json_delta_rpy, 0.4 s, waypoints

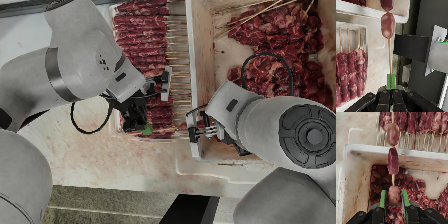R 394 56 205, -5 32 -95, 98 18 1, 29. L 373 254 211, -70 -13 -70, -69 -12 71, 3. Camera 462 9 859, -7 28 -96, -3 -96 -28

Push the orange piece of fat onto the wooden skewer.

{"right": {"position": {"x": -4.0, "y": 32.0, "z": 0.9}, "rotation": {"roll": 0.1, "pitch": -0.1, "yaw": 0.0}, "grip": 0.00}, "left": {"position": {"x": 0.1, "y": 0.0, "z": 0.1}, "rotation": {"roll": -0.1, "pitch": 0.0, "yaw": 0.0}, "grip": 0.00}}
